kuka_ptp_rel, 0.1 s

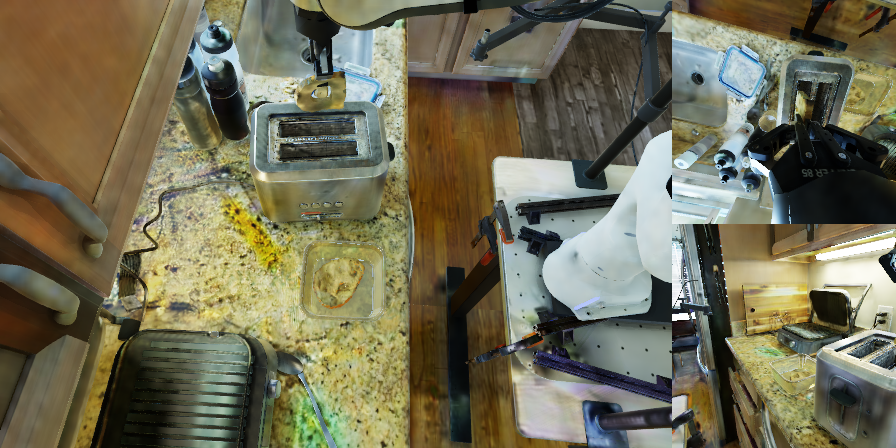R joints -15 4 -4 -101 -1 108 -31, 562 -198 300, 1 -4 -100, -21 98 -4, 8. Camera 494 360 850, 3 -45 -89, -100 -8 0

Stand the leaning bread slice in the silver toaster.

PTP_REL {A1 0.06, A2 -0.04, A3 0.05, A4 -0.33, A5 -0.02, A6 0.32, A7 0.14}
